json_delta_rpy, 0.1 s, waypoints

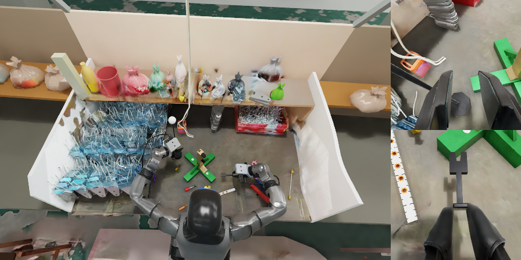R 295 -153 71, 4 70 -72, 99 8 14, 13. L 387 145 181, 64 -58 -51, -76 -60 -26, 27. Camera -134 31 1120, 56 4 -83, 7 -100 1

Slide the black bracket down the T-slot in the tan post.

{"right": {"position": {"x": 19.3, "y": 24.5, "z": 50.1}, "rotation": {"roll": -1.4, "pitch": -24.3, "yaw": 7.3}, "grip": 0.00}, "left": {"position": {"x": -5.1, "y": -22.0, "z": 25.7}, "rotation": {"roll": 2.7, "pitch": 6.8, "yaw": -2.5}, "grip": 0.35}}
